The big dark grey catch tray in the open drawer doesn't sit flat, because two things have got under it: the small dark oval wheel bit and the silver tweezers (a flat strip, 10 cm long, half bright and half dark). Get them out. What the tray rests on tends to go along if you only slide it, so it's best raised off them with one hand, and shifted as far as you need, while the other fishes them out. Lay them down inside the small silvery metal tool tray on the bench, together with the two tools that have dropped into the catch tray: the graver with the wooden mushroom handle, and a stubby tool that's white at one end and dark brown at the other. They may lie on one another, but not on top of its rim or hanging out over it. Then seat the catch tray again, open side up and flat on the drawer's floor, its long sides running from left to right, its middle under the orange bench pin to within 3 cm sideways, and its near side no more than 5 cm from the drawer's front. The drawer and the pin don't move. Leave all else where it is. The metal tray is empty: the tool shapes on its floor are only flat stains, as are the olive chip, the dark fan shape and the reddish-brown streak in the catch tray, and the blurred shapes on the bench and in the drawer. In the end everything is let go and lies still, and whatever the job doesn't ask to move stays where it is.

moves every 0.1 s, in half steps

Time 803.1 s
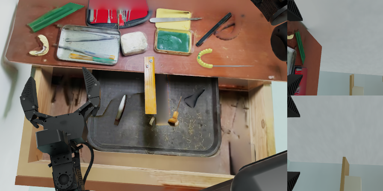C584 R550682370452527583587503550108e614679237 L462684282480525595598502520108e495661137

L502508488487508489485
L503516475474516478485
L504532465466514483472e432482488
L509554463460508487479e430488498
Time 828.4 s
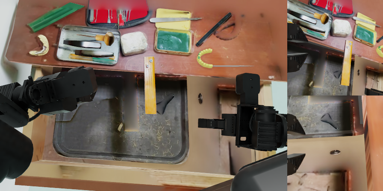C584 R560741249472596503596528497042e654660216 L479703274535590527524519405025e422623183

R577422562485498501500 L570490419493466472506
R579424559485496499500 L584492439489466472500
R579424563487494500500 L594494451487466472500
R579424565492490499500 L605502468486466474500
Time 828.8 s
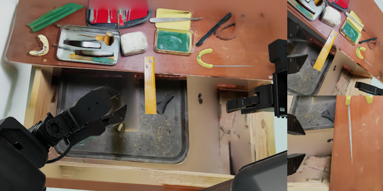C584 R575725258471595488596529496042e668647232 L496700262546582533552505415030e422615176

R577424569497488497500 L608512478485464477500
R575436570513490500500 L610518491486466480500
R572448577528492504500 L605526498487470483500
R564476557532502505500 L599534504488470487500
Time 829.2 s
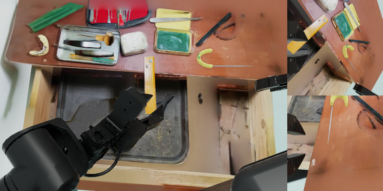C584 R592712274471596496595529508042e675633233 L520704261548579539574488434030e426634184

R554500545535512509500 L592544504486468491500e555626531
R530504517519510507500 L592554506485466495500e576634526
R510498502504506501500 L591562508484462496500
R497496501 L589574507483462500500
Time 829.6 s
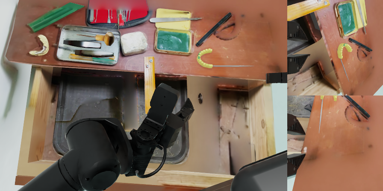C584 R597712278469595509595531507042e674634218 L537715264538581544589482457030e442659190

R496498501 L589584501480462503500
R496498499 L580592497480462508500
R496498499 L572596494479462511500
L564604489475464516500
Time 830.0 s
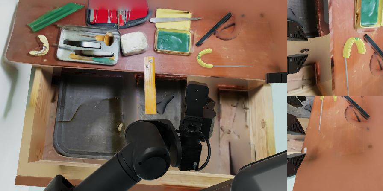C584 R597712278469595509595531507042e674634218 L552733266519589541598485487030e467677191

L559606490473466520500
L541602492475470523500e631530503
L529594491477474521500e614516508
L509576499487486512500
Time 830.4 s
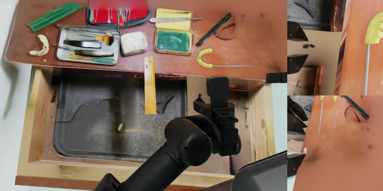C584 R597712278468594509595531507042e674634218 L561752265499596529600498508030e491683193

L500562506494496504500
L493534506
L499508504
hold
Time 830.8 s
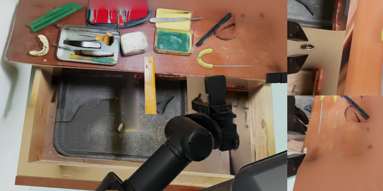C584 R597712278468594509595531506042e674634218 L560758266497596527600500509030e493683195

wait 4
L498514499
L496526499500496500500
L494528500
L498524499
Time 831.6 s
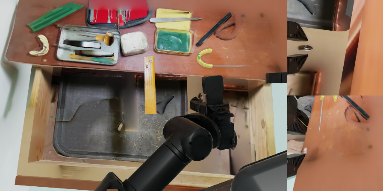C584 R597712278468594509595531506042e674634218 L559762267497596528599500511030e493683195

L500516500500500500494
L499510502500500500494
L499506502500500500472e491498512
L498506499500500500474e489498513
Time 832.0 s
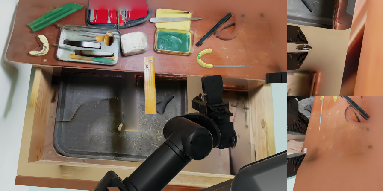C584 R597712278468594509595531506042e674634218 L560763267498596528599499512016e493683196

L500500500
L500500500500500500504
hold
hold
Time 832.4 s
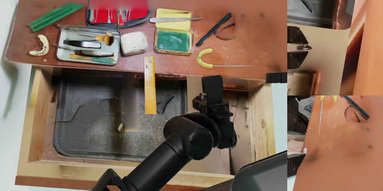C584 R597712278468594509595531506042e674634218 L560763267497596528599499512016e493683197

hold
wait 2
L500500500500500500506
L500498500499500502506
L500498506
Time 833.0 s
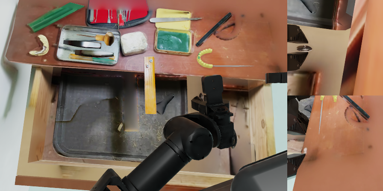C584 R597712278468594509595531506042e674634218 L560763267497596527599500512021e493683197

L500500513
L498502512500500500479
L497502508500500500478
L497500503500500500486e491498514
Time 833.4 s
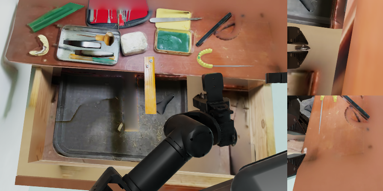C584 R597712278468594509595531506042e674634218 L560763269498596527599499512014e493683198

L497500501499500502487e488498515
L496482499501500503487
L499462491502500501487
L489434490503506492490
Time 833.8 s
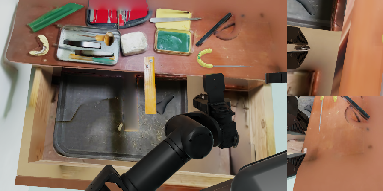C584 R597712278468594509595531506042e674634218 L560758267498596528599499511014e489682198

L473418492505510487490
L451406506509510486490
L445398510509510486490
L438394518508510490490
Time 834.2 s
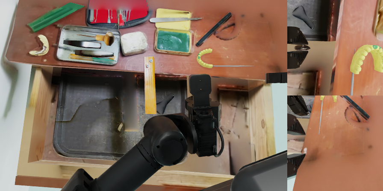C584 R597712278468594509595531506042e674634218 L550740266510595530599489503014e474679195

L437394522510510491490
L434398529511506493490e434472501
L432404528508506495490e438470507
R482492496484490492500 L428408533508504496490
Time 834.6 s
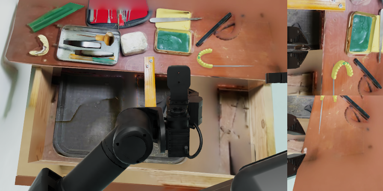C584 R596711277469595506595531506042e674633222 L537721270517593534599483497014e460673196

R465482491468482484500 L417414540508502501490
R436492489471480498500 L413424545505500504490
R416506478478484513500 L407432551504498506490e427440537
R417532455491494512500 L403446556504496508490e428432535
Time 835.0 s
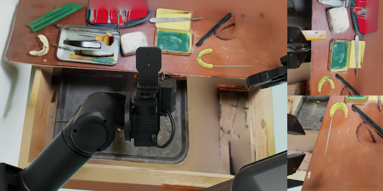C584 R582711274467593486593534510042e674630247 L520707278515592536599485496014e447664200

R422550446506500507500 L398456558503494510490
R417558425511504504500 L395474555500492511490
R416562427514508503500 L390484556498490510490
R417562425513508500500 L390496551495490509490e460444517
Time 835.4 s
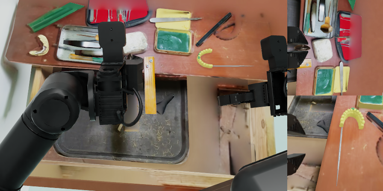C584 R567724262466594498594534510042e667646240 L499703289508593536600491501014e438654204

R426566428514510497500 L387502552495490509490e463444519
R430572434517510495500 L387510548494490511490
R437578434515512493500 L391516543492490510490
R446586448512512491500 L393522537491488507490
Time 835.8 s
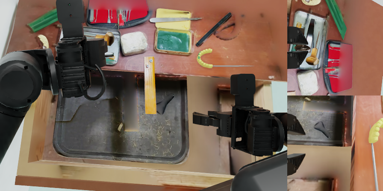C584 R554739252471595515596528506042e653662222 L477705298500595532600497507014e433646208

R453590459509510493500 L396524534490488505490
R469574485506504496500 L430528521492492504490
R482558496 L464530512496494501490
R494532511 L492536504
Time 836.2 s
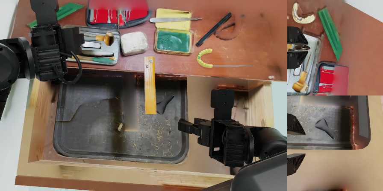C584 R548752249474595518596526504042e644668216 L464711302497596528599499512014e433645210

R501512504 L496538499
L503524497
L503508497
hold
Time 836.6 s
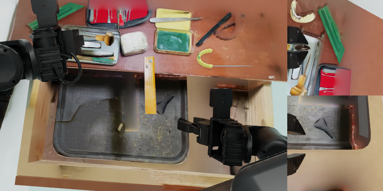C584 R548753250474595518596526504042e643668216 L464715302497596528599499512014e434646210

hold
hold
hold
hold
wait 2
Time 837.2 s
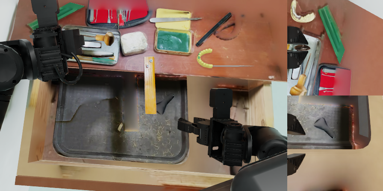C584 R548753250474595518596526504042e643668216 L464715302497596527599499512014e434646210

hold
hold
hold
R497508501 L500500500500500500514
R497518503
